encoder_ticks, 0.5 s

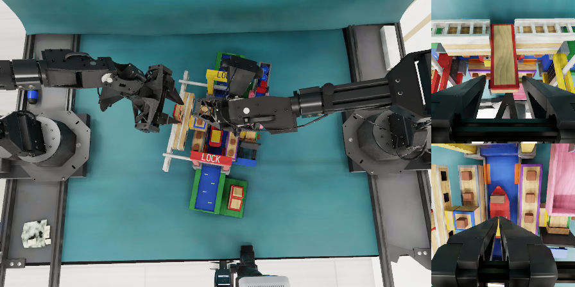R joints 0 17 1 -17 67 111, 44 -16 136, 27 10 -96, -21 -96 -16, 0. L joints 16 -11 37 -22 38 -138, 56 102 154, -10 -50 -86, 98 -19 0, 43. Camera -164 7 800, 21 0 -98, -2 -100 0
2053,2247,2063,1851,2808,3314,0,2232,1920,2474,1792,2480,476,43

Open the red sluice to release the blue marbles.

1888,2116,2026,1997,3010,3076,30,2232,1920,2474,1792,2480,476,45
